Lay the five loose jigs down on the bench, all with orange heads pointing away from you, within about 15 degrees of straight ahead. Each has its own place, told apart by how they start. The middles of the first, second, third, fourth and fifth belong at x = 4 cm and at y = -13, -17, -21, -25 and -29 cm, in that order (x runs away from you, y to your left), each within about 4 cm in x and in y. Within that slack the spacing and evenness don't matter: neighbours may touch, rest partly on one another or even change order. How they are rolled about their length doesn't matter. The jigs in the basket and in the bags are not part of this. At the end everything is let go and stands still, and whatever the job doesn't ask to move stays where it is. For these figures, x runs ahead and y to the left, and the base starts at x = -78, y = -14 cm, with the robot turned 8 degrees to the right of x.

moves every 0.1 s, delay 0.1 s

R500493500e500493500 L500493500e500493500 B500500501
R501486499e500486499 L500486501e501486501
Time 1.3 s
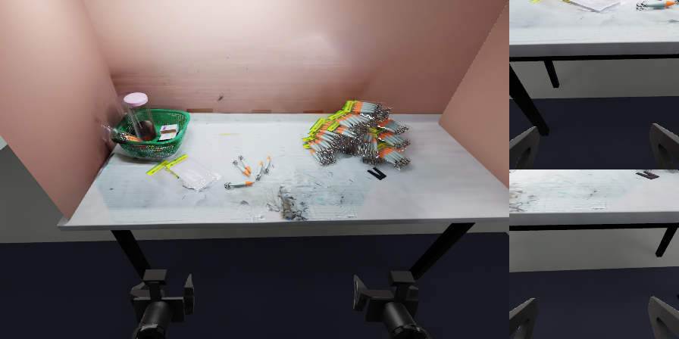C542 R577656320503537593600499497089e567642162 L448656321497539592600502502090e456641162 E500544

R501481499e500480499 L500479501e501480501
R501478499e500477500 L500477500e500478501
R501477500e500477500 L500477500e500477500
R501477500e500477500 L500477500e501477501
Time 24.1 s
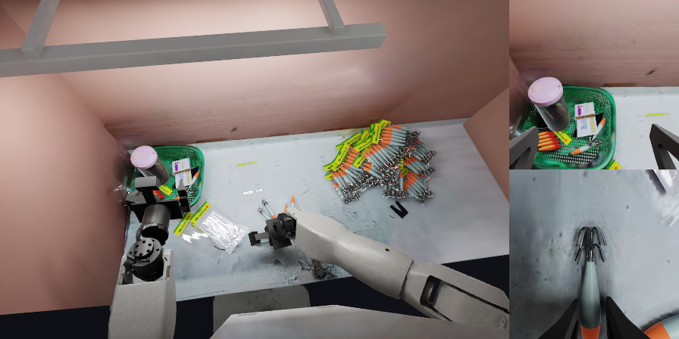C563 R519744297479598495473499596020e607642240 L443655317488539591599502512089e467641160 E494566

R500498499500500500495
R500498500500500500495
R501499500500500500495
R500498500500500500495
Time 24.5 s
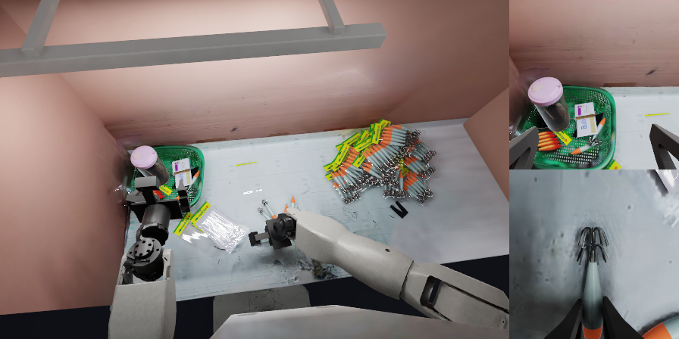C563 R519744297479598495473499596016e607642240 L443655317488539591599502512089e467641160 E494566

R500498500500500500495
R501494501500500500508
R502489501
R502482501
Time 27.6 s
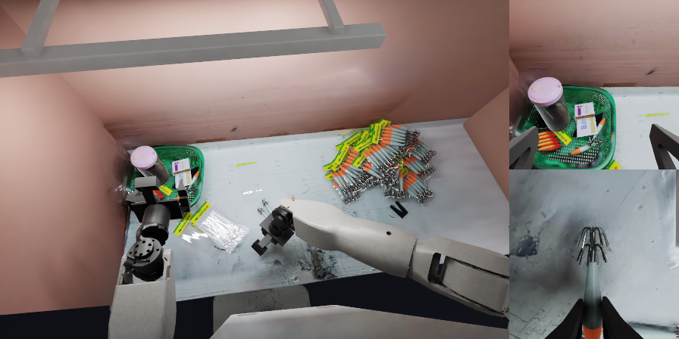C563 R518734297486598483420499560016e609636256 L443655317488539591599502512089e467641160 E494566

R490498503500464500490
R486493512501464501490
R490496511501458501490
R492500510501457500490
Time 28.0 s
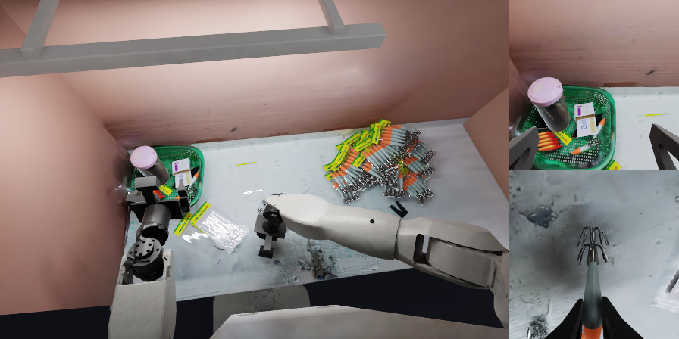C563 R516735297500598478400501504016e603633266 L443655317488539591599502512089e467641160 E494566

R489503508500474501490e479496515
R492509506500487500490
R496514502500495500490
R500516497
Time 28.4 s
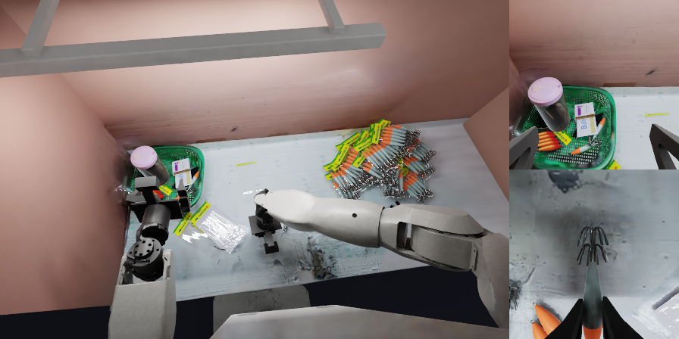C563 R513738300505598480402500479016e597632272 L443655317488539591599502512089e467641160 E494566

R499511497
R498507497
R498505497
R498504497
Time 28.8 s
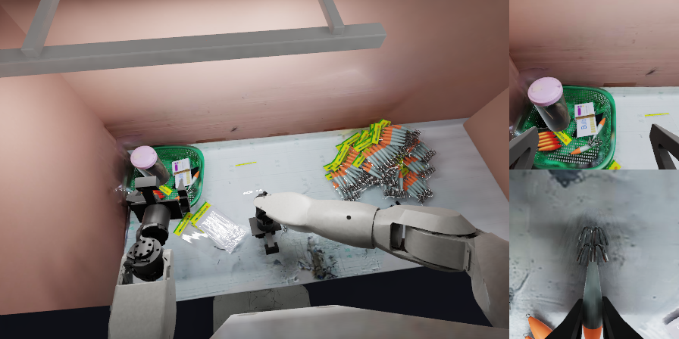C563 R513742300505598480402500478016e595632272 L443655317488539591599502512089e467641160 E494566

R499503496
R499502496
R499501496499499500519
R499501497499499500519
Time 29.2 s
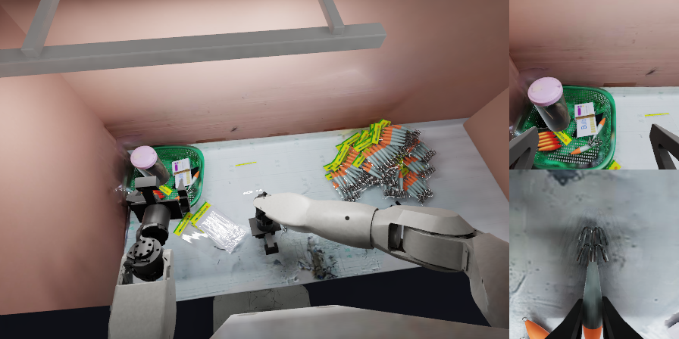C563 R513743300505598480402501478018e594633272 L443655317488539591599502512089e467641160 E494566

R499500497499500501515
R499500497
R500500497
hold
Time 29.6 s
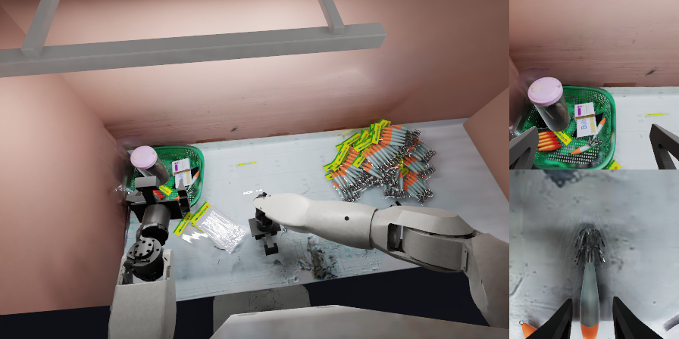C563 R513743299504598479402500478032e594633271 L443655317488539591599502512089e467641160 E494566

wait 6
R500498500
hold
hold
R499498500
hold
hold
hold
hold
R503493499
R506489498
R506474499
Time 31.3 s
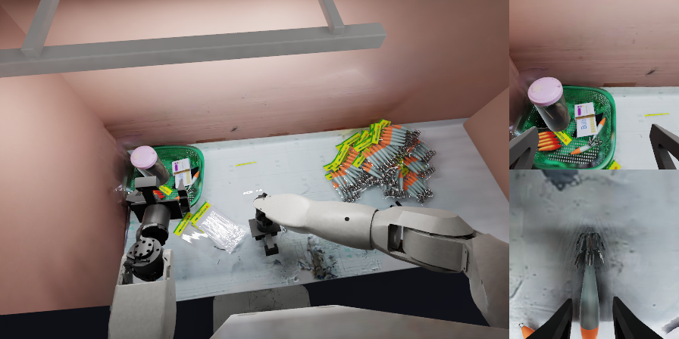C563 R514742298504598479403500477032e596632271 L443655317488539591599502512089e467641160 E494566

R505462502
R507465513503502501500
R511473523505504501500
R525485539507508500500
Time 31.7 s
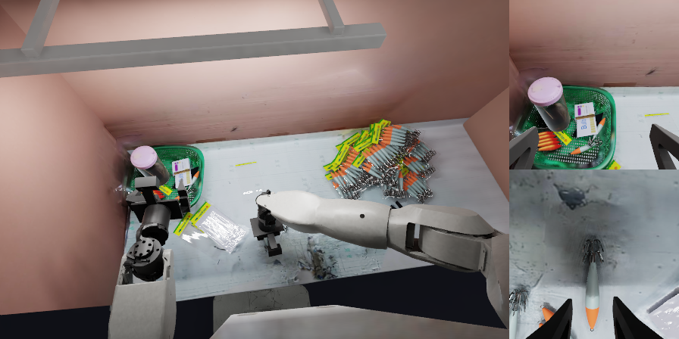C563 R515731300503598480402499479032e603629272 L443655317488539591599502512089e467641160 E494566

R538494550508512500500
R546498558509514500500
R551498561510514499500
R548497556510513499500
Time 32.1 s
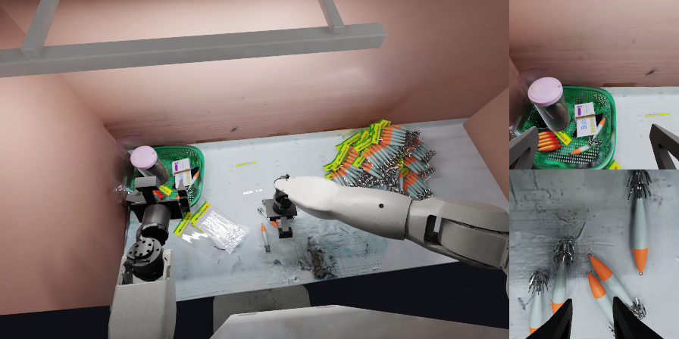C563 R530730319500600490400500496032e611625273 L443655317488539591599502512089e467641160 E494566

R543497551509512499500
R529501535506508500500
R518505522504505500500
R507508510
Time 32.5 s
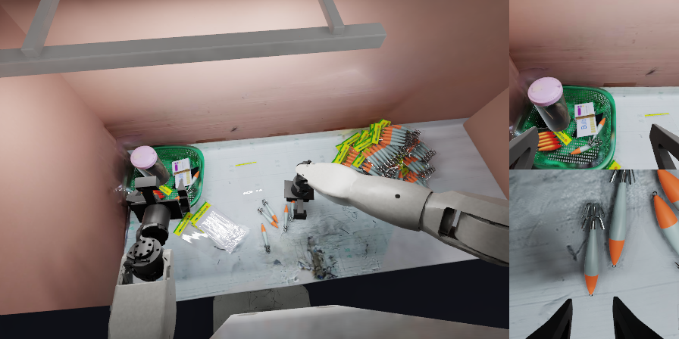C563 R543731334500600499400500508032e615623274 L443655317488539591599502512089e467641160 E494566

R500509504
R497506501
R496502501
R498500501
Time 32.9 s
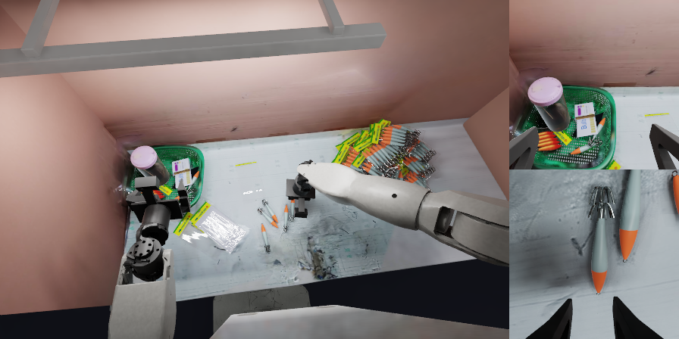C563 R544734335500600500400500508032e614623274 L443655317488539591599502512089e467641160 E494566

hold
hold
R498498500
R498498500
R498498500
R499498500
R499498500
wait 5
R499501499
R499504499
R498512496
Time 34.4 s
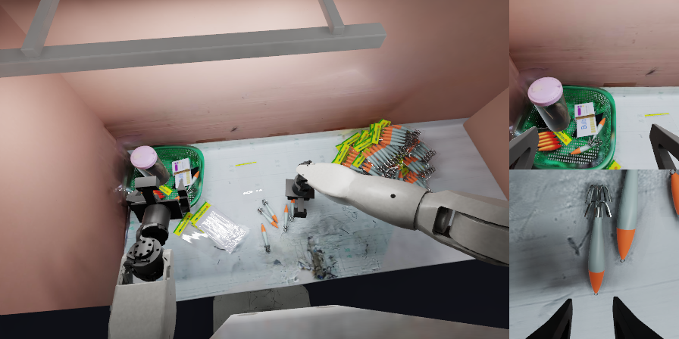C563 R543735335499600501400499508032e613624274 L443655317488539591599502512089e467641160 E494566

R499520495
R500522495
R500520496
R499511499
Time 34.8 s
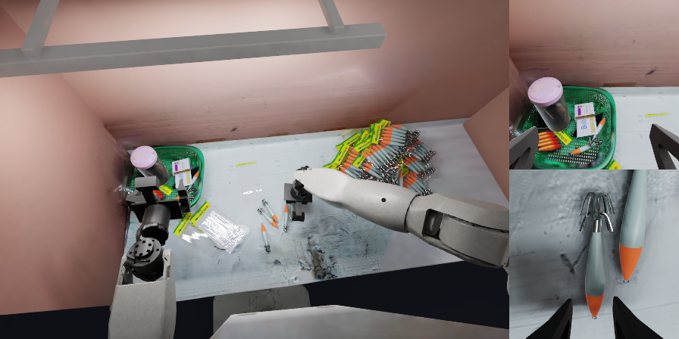C563 R543743334499600501400499508032e609626274 L443655317488539591599502512089e467641160 E494566

R500505501
R500500501500501500467
R502499501500501499467
R502499500500500499481
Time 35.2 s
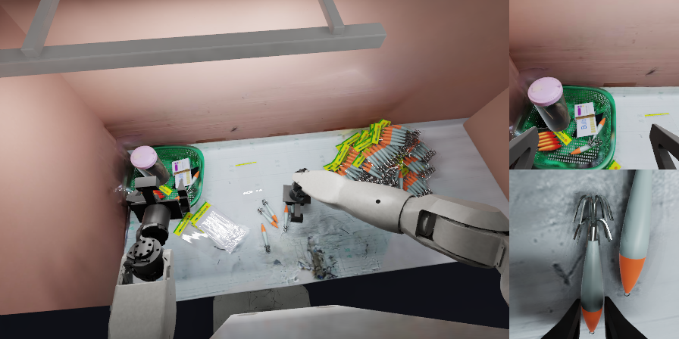C563 R542745334499600501400499509016e607627273 L443655317488539591599502512089e467641160 E494566

R502499500500500500485
R502499501499501500485
R502499500499500500485
R502494500
R502489501
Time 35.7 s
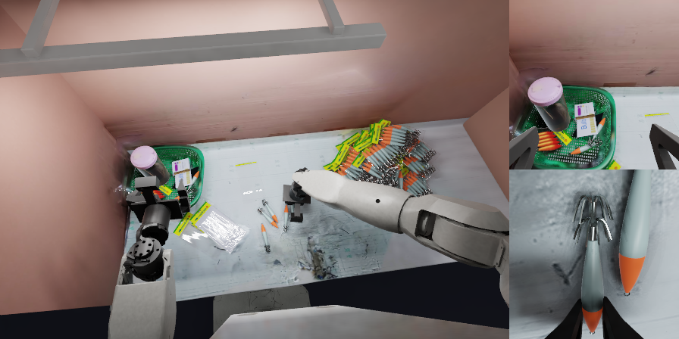C563 R542745334499600500400499509016e608627273 L443655317488539591599502512089e467641160 E494566

R501482501
R501477501
R501478501
R502481503
